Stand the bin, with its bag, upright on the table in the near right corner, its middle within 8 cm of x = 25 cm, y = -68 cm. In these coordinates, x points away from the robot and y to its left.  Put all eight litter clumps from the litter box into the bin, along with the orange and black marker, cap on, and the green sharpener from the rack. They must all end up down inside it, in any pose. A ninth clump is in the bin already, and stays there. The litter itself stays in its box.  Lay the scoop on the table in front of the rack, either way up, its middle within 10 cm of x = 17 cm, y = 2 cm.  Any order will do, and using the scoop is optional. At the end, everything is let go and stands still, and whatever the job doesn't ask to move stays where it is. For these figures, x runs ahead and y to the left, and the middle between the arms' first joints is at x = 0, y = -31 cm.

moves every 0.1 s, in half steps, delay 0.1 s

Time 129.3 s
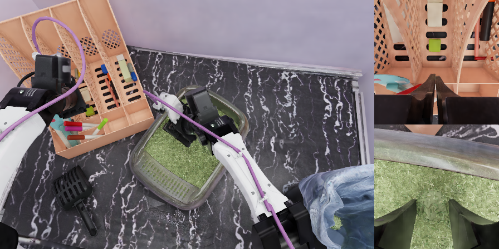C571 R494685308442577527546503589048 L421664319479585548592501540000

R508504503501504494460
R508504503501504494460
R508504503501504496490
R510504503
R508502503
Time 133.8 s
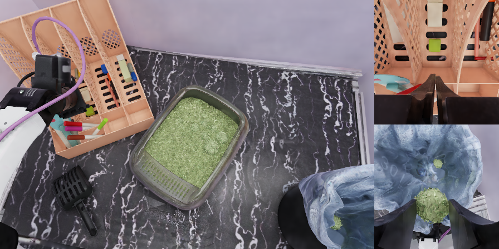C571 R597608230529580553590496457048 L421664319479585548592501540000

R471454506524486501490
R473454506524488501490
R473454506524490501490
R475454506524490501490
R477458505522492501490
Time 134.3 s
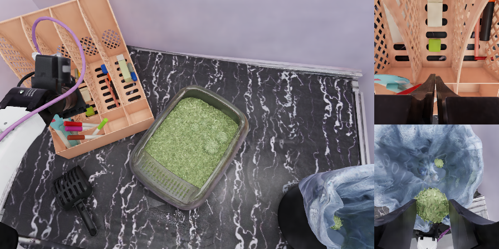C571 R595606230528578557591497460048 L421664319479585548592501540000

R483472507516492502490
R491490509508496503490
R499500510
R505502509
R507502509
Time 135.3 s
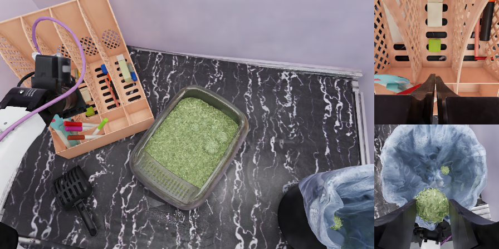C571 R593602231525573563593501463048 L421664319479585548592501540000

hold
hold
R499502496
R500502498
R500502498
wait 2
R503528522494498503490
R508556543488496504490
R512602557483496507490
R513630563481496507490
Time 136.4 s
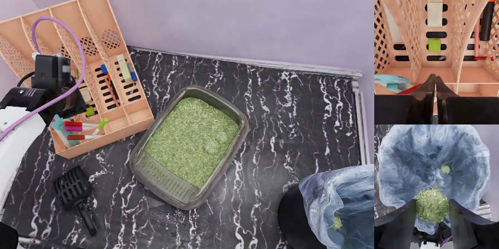C571 R593610234522577559594501465048 L421664319479585548592501540000

R513652551482498505490
R514656538488500502490
R510650527492500501490
R509638519496502499490
R504624516498502500490
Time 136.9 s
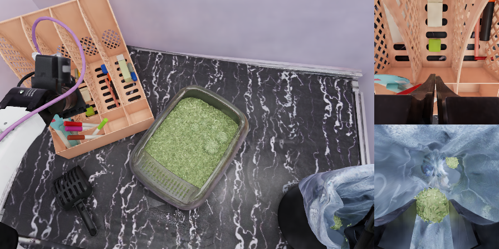C571 R594645237515589544594501466048 L421664319479585548592501540000

R501620510496500501490
R497608508496500503490
R493600507495498505490
R491592509493496509490
R489592508492496511490
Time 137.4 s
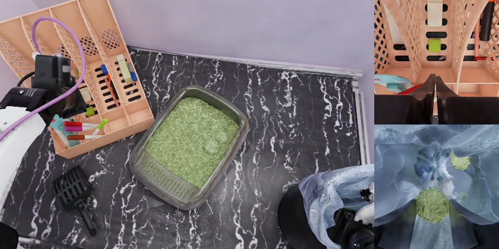C571 R593668235512592537594502466048 L421664319479585548592501540000

R487578508494496511490
R485562506495496511490
R487534510499496508514
R489516510503496508514
R489510508501496506514
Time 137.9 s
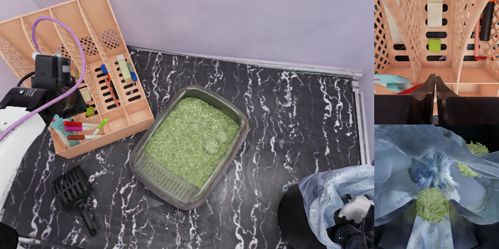C571 R593679236508593535594504466060 L421664319479585548592501540000

R488510500499498506500
R488508498497498507500
R487508496497498507500
R487508496497498507500
R491506495
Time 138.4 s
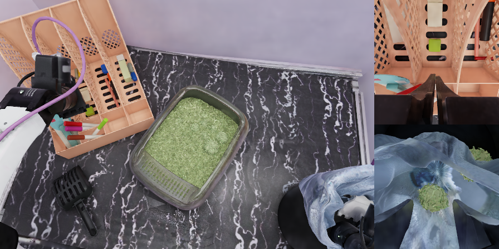C571 R592680236507593535594506467061 L421664319479585548592501540000

R493502497
R495500497
R497500496
R497500496
hold
R499500496
R499500496
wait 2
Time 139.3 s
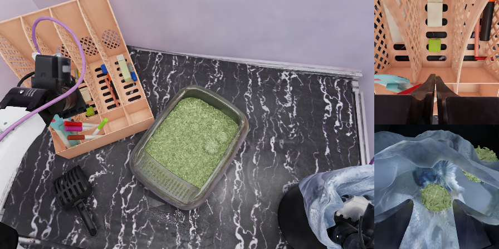C571 R591680236505594535594507468061 L421664319479585548592501540000

hold
hold
hold
hold
R507474503503502495500
R511448506507502491500
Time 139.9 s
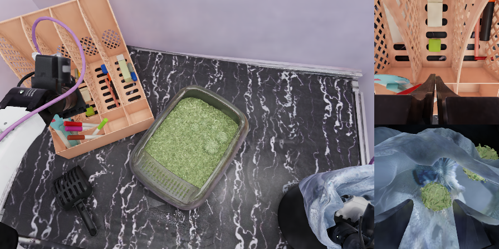C571 R591680236505594534594507467061 L421664319479585548592501540000

R518402514514504486500
R528360524521506479500
R529326530527506476500
R526318523523506478500
R518320510520504485500
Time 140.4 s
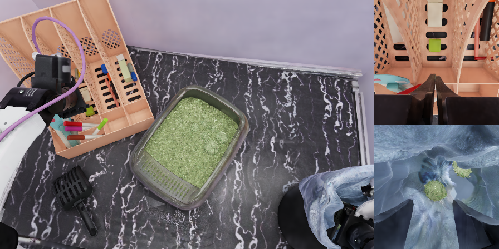C571 R594656241513588546594503467061 L421664319479585548592501540000

R510322499516504488500
R503324490513502490500
R496324486513500492500
R466344505509492495500
R439368525507482495500
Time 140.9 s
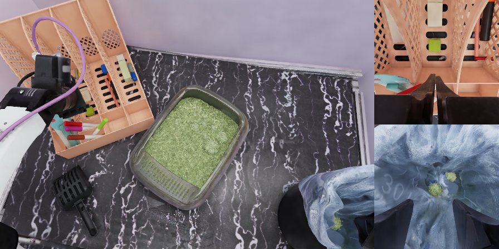C571 R594620244519578559595501467061 L421664319479585548592501540000

R399420553502470498500
R379458570500464498500
R373492583500466498500
R376504595502470498500
R386516605506478497500
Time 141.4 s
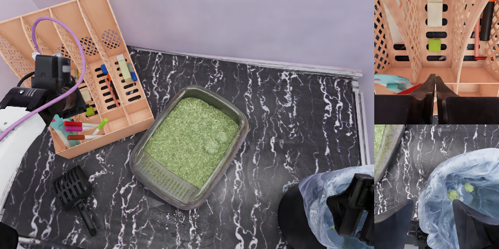C571 R568613256500580559600502498061 L421664319479585548592501540000

R390522617512486496500
R397536624514496498500
R399548628514504498500
R406560631514512500500
R410568632514516500500
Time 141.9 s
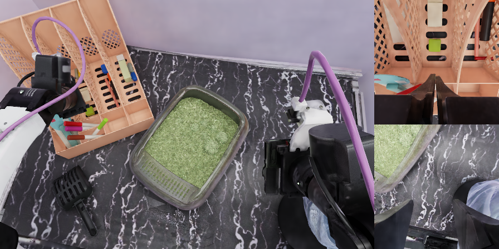C571 R545628273495585552600501509061 L421664319479585548592501540000

R410570632514520502500
R410570632515520504500
R408570631515520504500
R406572629513520504500
R412572620510520503500
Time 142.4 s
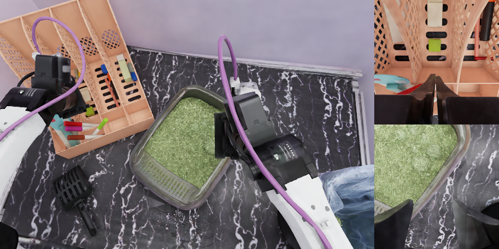C571 R526650293498588548600501502061 L421664319479585548592501540000

R421576608508518501500
R450570576504516497500
R477566548499512494500
R499534522501510494500
R507504517505508495500
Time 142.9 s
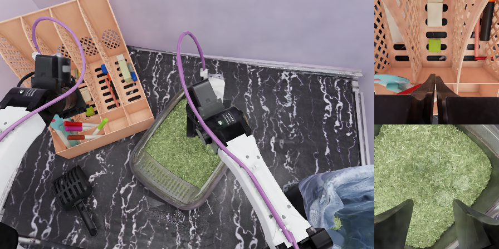C571 R515669305501590544600501496061 L421664319479585548592501540000

R508484515510506497500
R506480515510504497500
R506480515510504497500
R506480515510504497500
R506480515510504497500
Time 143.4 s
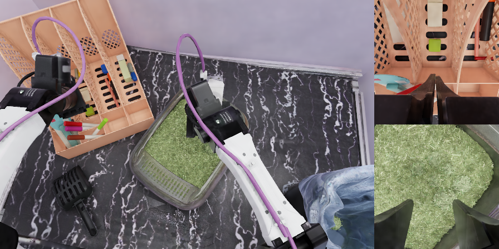C571 R515669305502590544600500495061 L421664319479585548592501540000

R504482514508502499500
R501488510
R499492504
R499494504
R498494502
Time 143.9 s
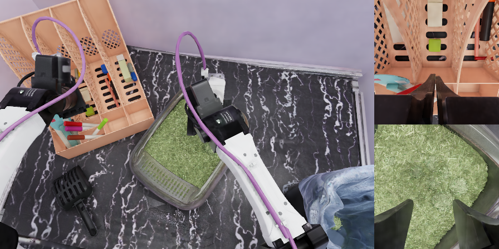C571 R516667307504588547600499494061 L421664319479585548592501540000

R498496502
R498496502
R498496502
R498496500
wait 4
R498526500
R498554500
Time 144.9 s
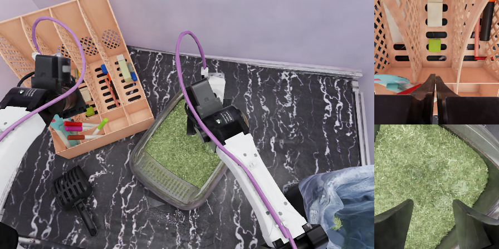C571 R516669307504588548600499494061 L421664319479585548592501540000

R498586500498500500496
R496600501
R491584507
R490570512507500503500
R490550514507500503500
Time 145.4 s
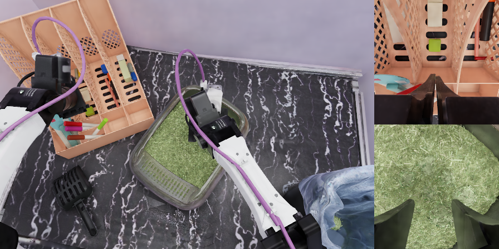C571 R516683306505589546600498494058 L421664319479585548592501540000

R491542509
R493532505
R496530499
R499530494
R501530490
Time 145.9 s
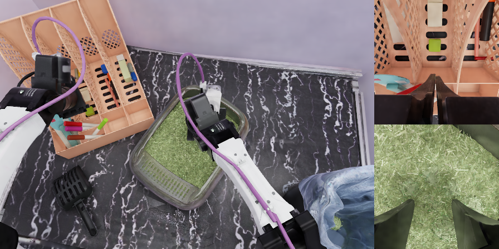C571 R515685309503587550600501494058 L421664319479585548592501540000

R500532488493500497500
R500532488493500497500
R501528490493500497500
R501524492
R503522495
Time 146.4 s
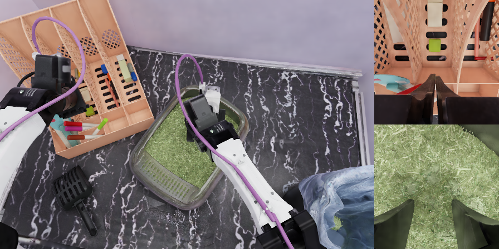C571 R515686308503587549600500494058 L421664319479585548592501540000

R503518495
R504512497
R502502498
R502498500
hold
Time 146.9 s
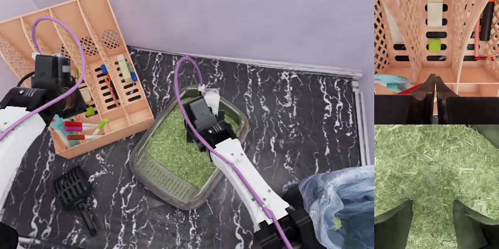C571 R515689307504588547600499494058 L421664319479585548592501540000

R502500500500500500460
R502500500500500500460
R502500500500500500460
R502500500500500500469
R502500500500500500469
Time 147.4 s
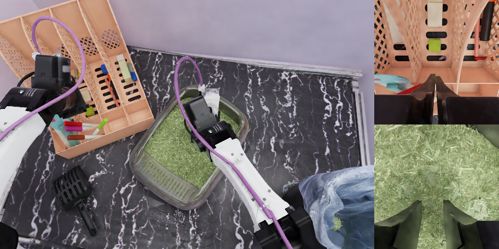C571 R515689307504588547600499494032 L421664319479585548592501540000

R502498500500500500469
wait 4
R502472500
R502444500
R500398500502500502490
R498354502507500503490
R498312502515500506490
R503290495519500507490
